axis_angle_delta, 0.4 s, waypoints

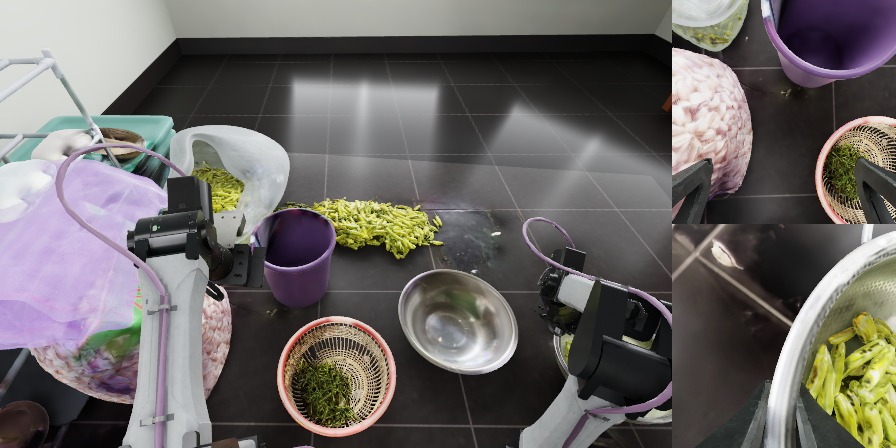R 322 -463 62, 13 -55 -83, -80 -56 24, 14. L 278 270 306, 47 -2 -88, -1 -100 2, 90. Camera -104 69 820, 70 2 -71, 2 -100 -1

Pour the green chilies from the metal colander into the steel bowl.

right position: 0.3 -0.1 2.7; rotation: 0.09 -0.99 -0.13 1.0; gripper: 0.0
